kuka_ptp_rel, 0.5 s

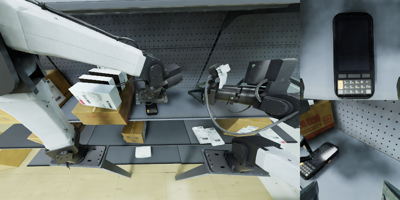R joints 7 35 22 -12 -35 -15, 233 -183 181, 66 67 -35, 71 -71 -1, 65. L joints -62 104 78 -53 -29 -67, 244 20 102, 51 9 -86, 13 -99 -3, 97. Camera -79 3 417, 71 4 -70, 4 -100 -2

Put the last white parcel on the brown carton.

R: GRIP(65.6)
L: PTP_REL {A1 0.04, A2 -0.18, A3 0.06, A4 -0.13, A5 0.26, A6 -0.07}
L: GRIP(97.6)
